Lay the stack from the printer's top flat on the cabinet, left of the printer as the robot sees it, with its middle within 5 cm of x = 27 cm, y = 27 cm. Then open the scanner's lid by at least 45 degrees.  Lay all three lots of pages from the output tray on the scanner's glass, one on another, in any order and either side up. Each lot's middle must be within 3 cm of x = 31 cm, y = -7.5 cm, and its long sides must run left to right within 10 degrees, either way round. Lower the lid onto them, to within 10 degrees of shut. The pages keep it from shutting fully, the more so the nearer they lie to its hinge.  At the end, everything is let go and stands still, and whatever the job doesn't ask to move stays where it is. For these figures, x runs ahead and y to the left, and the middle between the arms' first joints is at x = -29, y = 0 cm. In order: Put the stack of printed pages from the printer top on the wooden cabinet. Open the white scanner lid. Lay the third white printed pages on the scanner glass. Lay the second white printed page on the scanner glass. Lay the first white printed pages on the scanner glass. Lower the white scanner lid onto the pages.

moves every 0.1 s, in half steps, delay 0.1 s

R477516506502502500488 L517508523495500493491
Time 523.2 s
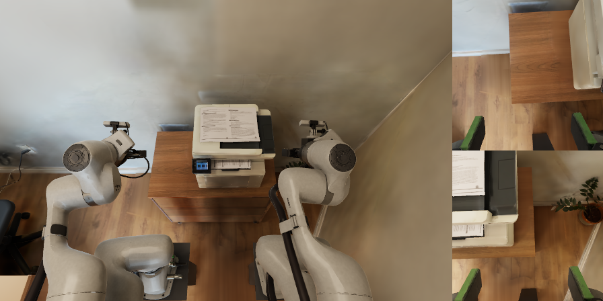C561 R573710358498586551600502500090e561671206 L411711356499587550600501500091e429669207

R454532513502506500488 L535514546489502484491
R430544519504508499491 L552520570485502476492
R442536517504508501500 L543512565488502482500
R440536517504508501488 L545510577486502480491
R437538520505508503488 L548510582485502476491
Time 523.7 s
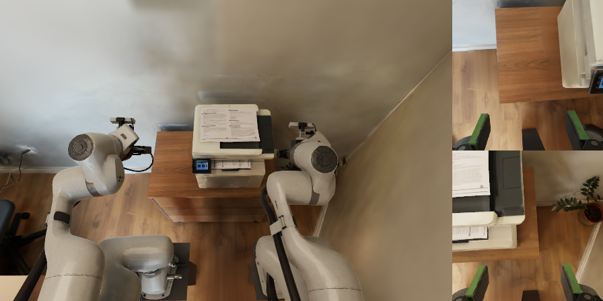C561 R565716360502586551600500497076e560670207 L417715362507590544600493498082e426662215

R425542522505510503490 L554510590485500472491
R440534517504508501500 L540506574488500478500
R438536518504508501488 L541508578486500478490
R435538520505508503488 L546510581485500476490
R425544522505510503490 L554510590485500474492
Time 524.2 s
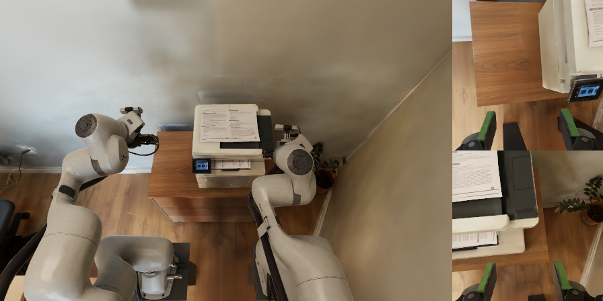C561 R554723363505585553600499493054e558667210 L426718373520591536598479497062e421652231

R442534517503508504500 L540508572488500480500
R440538517502508502487 L541510576486502480491
R435540520503508504488 L546510581486502478491
R423546523505510503489 L553510588485504474493
R440536517503508504500 L539508568488504480500
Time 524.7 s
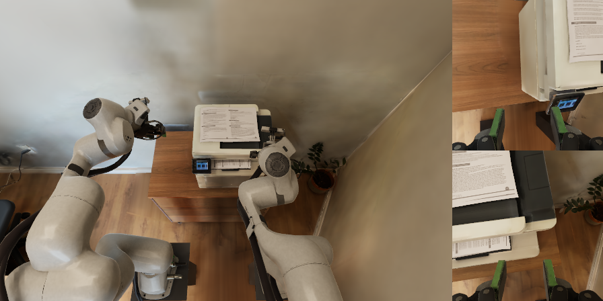C561 R542730366508583555599499488041e556663215 L434722385533590529594466500053e419646248

R442538517503508504488 L540510572486506480491
R441540519503510504488 L545510575486506478491
R433546521504510501491 L554510583485508474492
R450534518502508502500 L541506568488508482500
R457536518506508501491 L542510571488508482491
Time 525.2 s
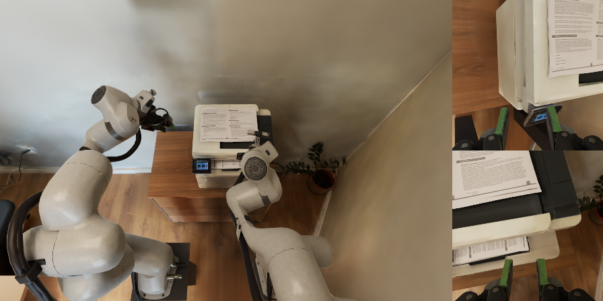C561 R531739368510583555599499484030e551658221 L442725396545587521589454503044e420643265

R457536520510510500490 L545510577486508480491
R451544519514510499492 L553510586485508474491
R466534515510508500500 L540508570488506482500
R473540509516508497495 L541512576488506482491
R477542508524506496495 L545512579488508480491
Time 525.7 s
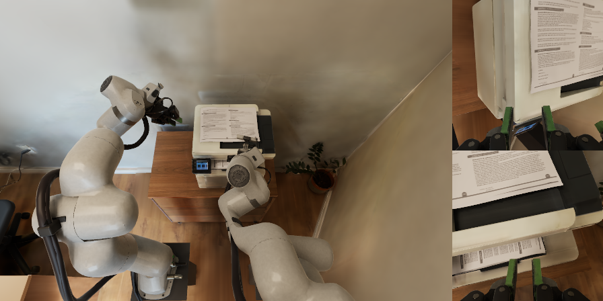C561 R522746369512579560598500481019e542657226 L450729407555583512583444506033e424645283

R476552504529506494500 L553510586487508476493
R488538502523506494500 L538508570490506481500
R492546500529506490495 L522506551496506489500
R488552500537506489495 L508498531499506494500
R494542501535506489500 L503488518501504496500
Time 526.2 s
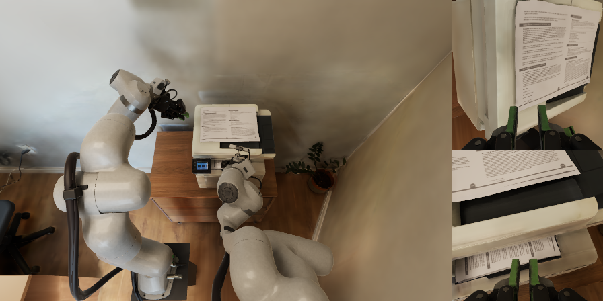C561 R515757369514570570598501479010e529662226 L457732416563578506577437509026e427648296

R500544500538506487495 L500484512
R501536504541508488495 L501484508
R497534505541506488500 L499490506
R504516509533506490500 L501498504
R503506516531504490495 L501502504
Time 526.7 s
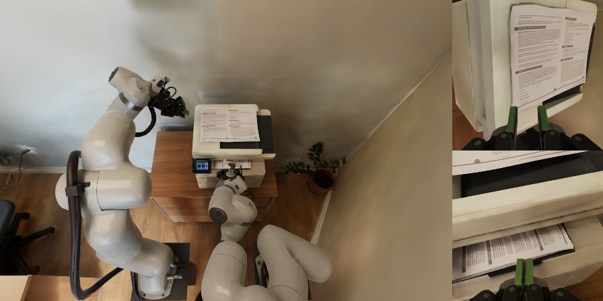C561 R512769366519556581597499477004e513678221 L457730417564577506576436507026e427649298

R497504517529504492495 L500504502
R493508516526504495500
R489508516524502496500
R491504516522502496500
R491504518520502496500
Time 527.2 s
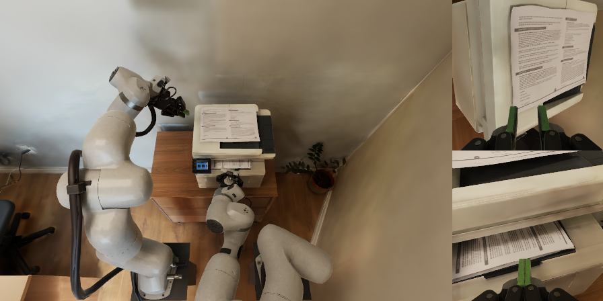C561 R512772365522546586597499476000e508693214 L457730418564577506576436507026e427649298

R491504516518502497500
R491506516518504497500
R491506516516504497500
R493502516514504497500
R495496515510504498500
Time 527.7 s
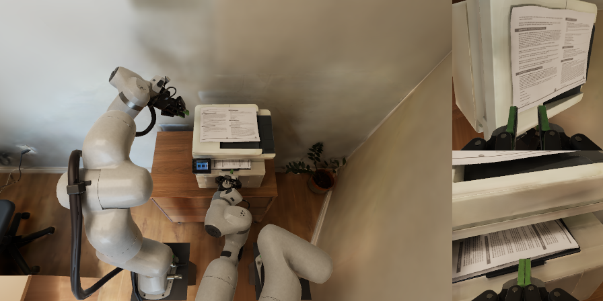C561 R510774365522541589597499476000e507701211 L457730418564577506576436507026e427649298

R499494514508504500500
R498496513506504501500
R498498511506502501500
R498498511506502499500
R498498511
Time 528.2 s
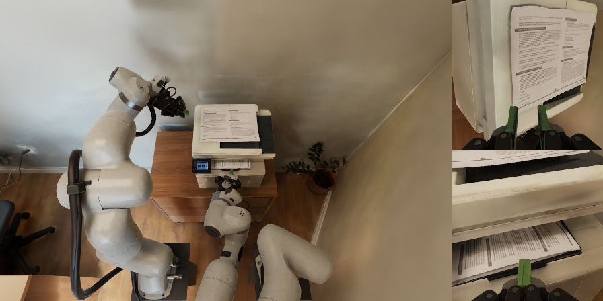C561 R510774366523539589597500475000e507705210 L457730418564577506576436507026e427649298

R500498508
R499498506
hold
hold
hold
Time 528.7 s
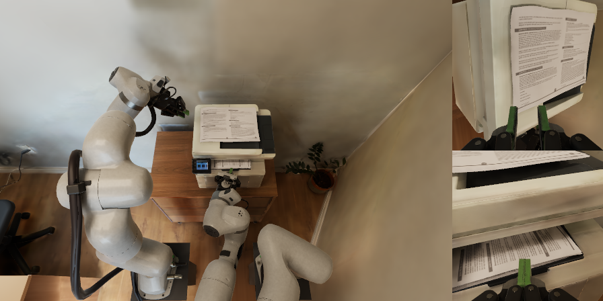C561 R510774367524536590597499475000e505708211 L457730418564577506576436507026e427649298

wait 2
R500520520502500500500
R500540543504500499500
R499542551506500499500
R497534568506498499500
R494522576506498499500
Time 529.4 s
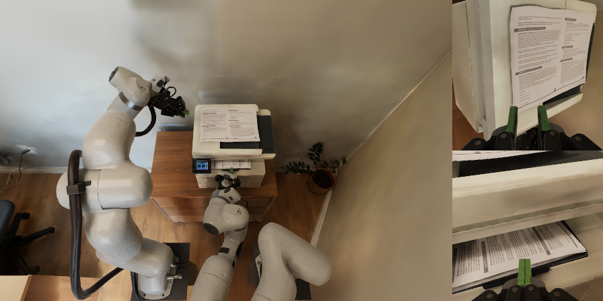C561 R511780374526536590596499473000e498713217 L457730418564577506576436507026e427649298

R491514571504496501500 L527516503
R488512565504496501500 L552530508500500498500
R486510554502494500500 L568542514501500496500
R485506541502494500500 L575554522
R484504534502492498500 L579562528501498496500
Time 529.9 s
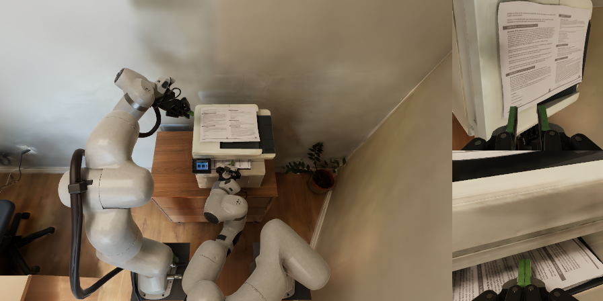C561 R512783384527535590596501471000e490718227 L465733417566575505575434506026e429650300

R485502527502492498500 L575562529
R486500525502492498500 L575562529504498497500
R487500527500492498500 L575562531504498497500
R487500527500492498500 L571558529
R487506519500492498500 L573560531504498497500
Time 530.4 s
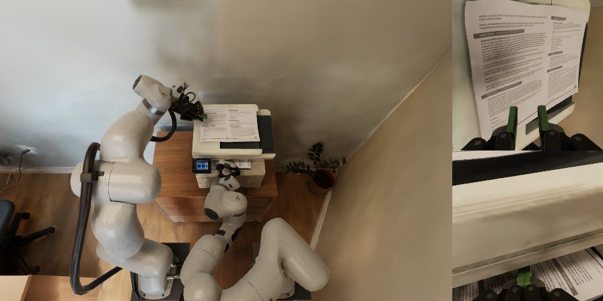C561 R512784388527534590596501471000e488721232 L480742420569572504572431507026e433652305

R488512512499492496500 L576562535506498497500
R487514505499492496500 L570556536506498497500
R486518501502492498500 L551558533
R486528499500492498500 L534558530
R487526494500494500500 L518558529
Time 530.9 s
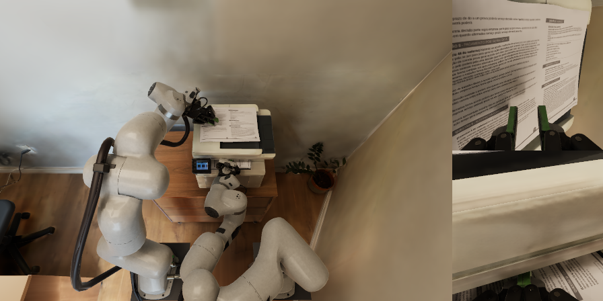C561 R512785389527534590596500472000e487723234 L492751421571570504570429507026e436655309

R486526490498494500500 L509558527
R485524476498494500500 L505544526
R487522462496494503500 L504530524
R486520450496494503500 L481526516
R488518437496494503500 L457526510
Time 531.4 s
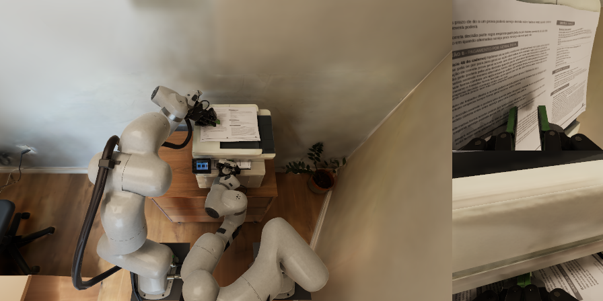C561 R512785389526532591596500473000e488725232 L492754422571570505570428507026e437657312

R491518429494496501500 L437526502
R494518426494496501500 L422526494
R496518425494498501500 L415526481
R498518425492498501500 L411526472
R498518425492498501500 L412526464
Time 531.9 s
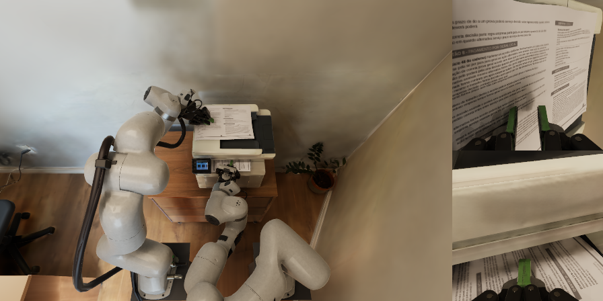C561 R511784382525530592597500474000e493725224 L482754424572569508569428506026e434656312

R498518425491500504500 L411526460497502505500
R498520423491500504500 L429526460497502505500
R498520423491500504500 L446526463497504507500
R498522423491500504500 L465502468497504507500
R498522423491498504500 L476478470495504507500
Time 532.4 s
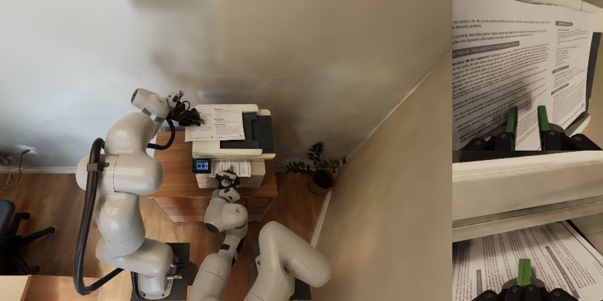C561 R511784373525530592597500474000e499724215 L472754422572569509568427507026e431655310

R498518435490498502500 L460476481495512497500
R501514451490498502500 L440476493495518483500
R502482467481500506500 L418486509495524474500
R502452477469500510500 L405500526496528468500
R503452481471500508500 L433512531498520476500
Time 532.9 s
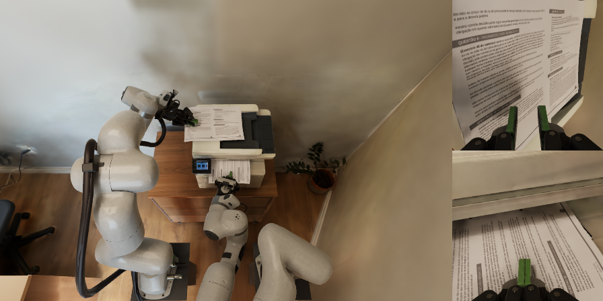C561 R509782368524533591597501474000e504717210 L461749420579561500561421501026e427657313

R507454470467500506500 L444518537498520476500
R511468461466500504500 L456516537498520478500
R510470457468500504500 L460510534500522478500
R511484459474500501500 L467508531499516484500
R511490459477498498500e552418494 L471508528499514486505
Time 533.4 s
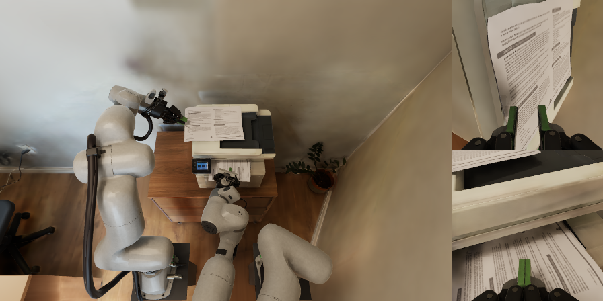C561 R509772366524545586596503471000e507698213 L451752424587549491549413496026e420667325

R512492465479498498500e548436493 L476504523499512486505
R511486471483498497500 L477502521500512488500
R510486476486498499500 L477502519500512488500
R510488476486498499500 L479504516498510490500
R512490477486498499500 L481504516498510490500
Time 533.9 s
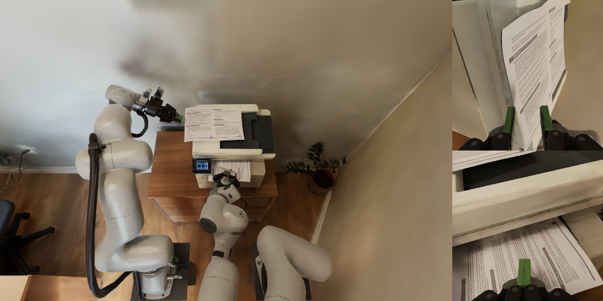C561 R509769363525550583595502470000e513691211 L447752426590542486542409494031e415675331

R512490477486498499500 L481504516499510492500
R512492477486496499500 L481504516499510492500
R510496480487496498500 L486504513499508494500
R511502482489496498500 L492504510499506496500
R513506485489496496500 L497504507
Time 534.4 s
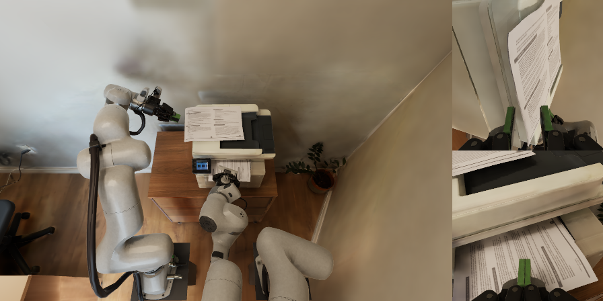C561 R509767362524553581595503470000e516687210 L444752428591538482537408493031e412680334

R514506487491496496500 L499502504
R514506487491498496500
R512506488491498498500
R508506488493498497500
R506506491
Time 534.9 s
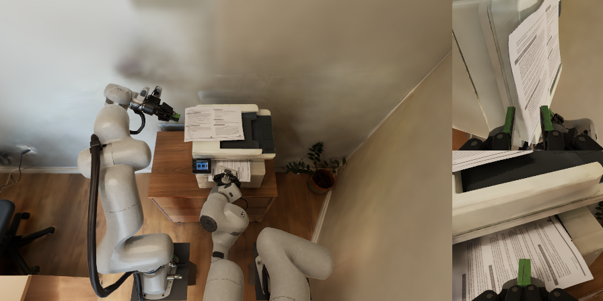C561 R510767361525555580596500470000e518686210 L444752428591538481537407492031e412682335

R503504495
hold
hold
R498496502
R498496502
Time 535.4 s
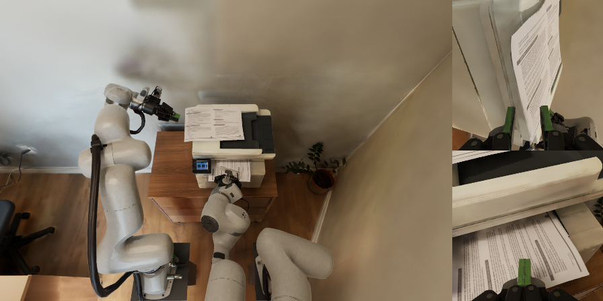C561 R511768360524556579596500471000e520683211 L443752428591537481537407492031e411683336

R498496502
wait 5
R510474512490488502514 L514510497495498487500
R523448522478478502513 L528522495493498473500
R524456518476480504511 L526524497495498472500
R531468512467474506515 L530534496494498467500
R530474511460468505513 L532534496495500462500
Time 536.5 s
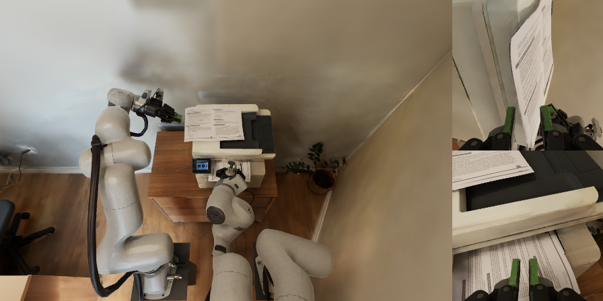C561 R514757364519562577598498478016e526674215 L447755428594526480526403497031e410687338

R522484506469474506511 L524526498498500468500
R524482508467472506515 L526520499501500475500
R527476511464468503514 L530514498502500479500
R520478508470474502511 L524504499505500485500
R519468515470474502515 L528502499506500487500
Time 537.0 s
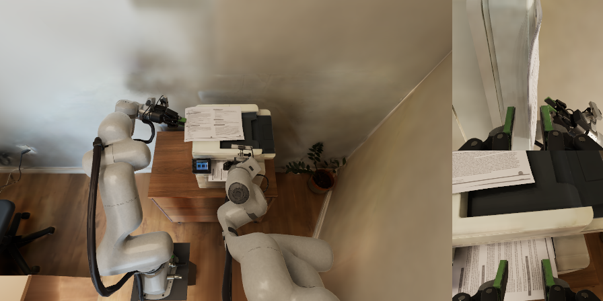C561 R520748367504576565600499496041e543658223 L453758426597509480510401502031e408693340

R517464517472474501513 L528502497506500487500
R518462519474476501513 L528504495504500487500
R511476516482484499500 L519506494504500491500
R504494511489490498500 L509508496505498493500
R501506506495494497500 L504506497505498495500
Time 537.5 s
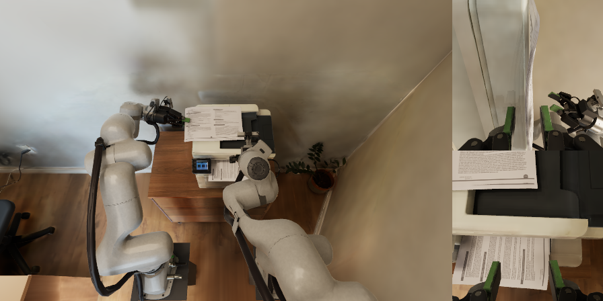C561 R523741369494584554600501508054e555654227 L457758426598504479505400502031e408695341

R501512504 L502504498506498497500
R503510504e492494512 L502504498506498497470
R505508505e490496510 L502504498506498497470
R505506505 L501504496506498497473
R505504505 L501504496504498499484
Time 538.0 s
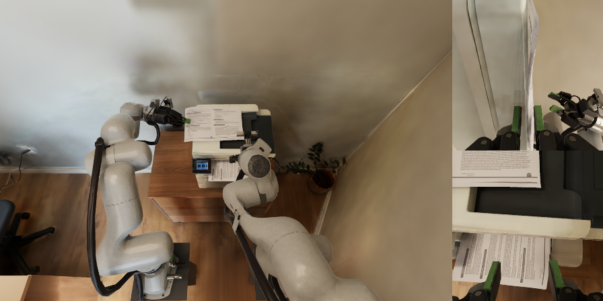C561 R522742369494585553599501510054e556653228 L457758426598504479504400500006e408695341

R503502506 L502504498502500500494
R503500506
R503498506
hold
hold
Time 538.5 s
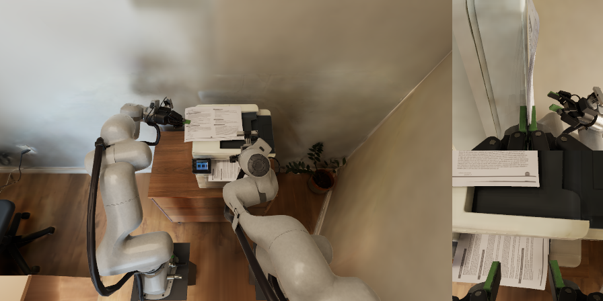C561 R523742370495585553600500510054e555653229 L457759426598503480503400500004e408695341

hold
hold
hold
L493490495
L487480494
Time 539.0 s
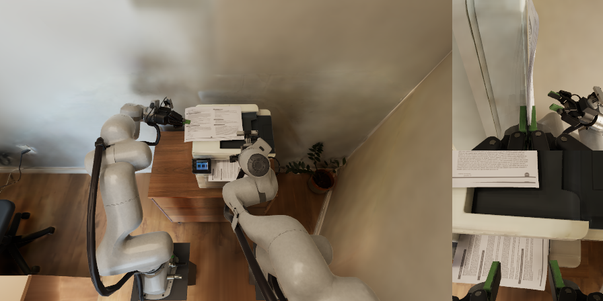C561 R523742370495585553600500510054e554653229 L457759426598503480503400499004e408695341

L482472493
L482472491
L480470490
L482472489
L481474487
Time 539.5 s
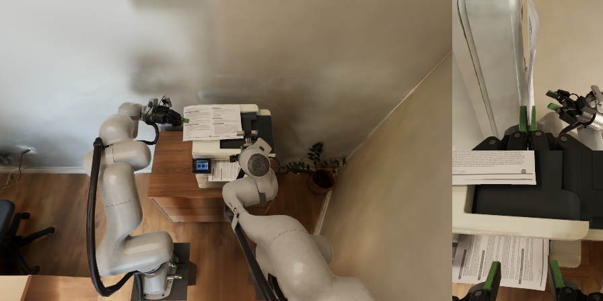C561 R523742370495585553600500510054e554653229 L455755426598503480503400498004e408693340

L483474487
L483474487
L483474487
L486478488
L490482488
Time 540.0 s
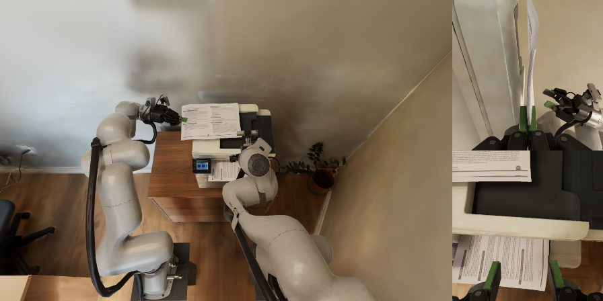C561 R523742370495585553600500510054e554653229 L453753426598503480502400497004e407692340

L492486489
L494490489
L494490489
L492490491
L493490493
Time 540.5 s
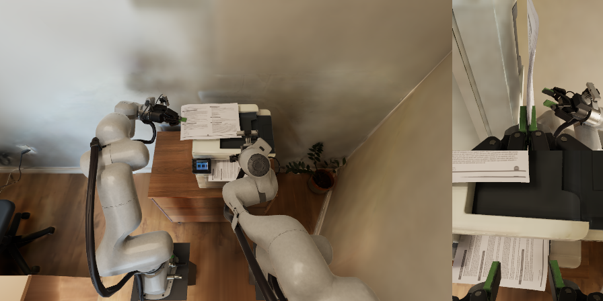C561 R523742370495585553600500510054e554653229 L453752425598503480503400498004e407691339

L495492495
L498494498
hold
hold
hold
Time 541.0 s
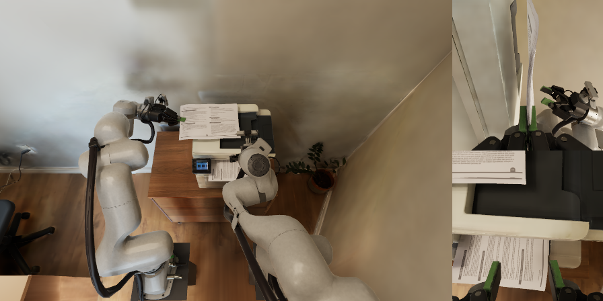C561 R523742370495585553600500510054e554653229 L452751424598504479504400499004e407690338

hold
L477502486500488500496
L452502470500478500496
L429502458502468500496
L418498454504460499496
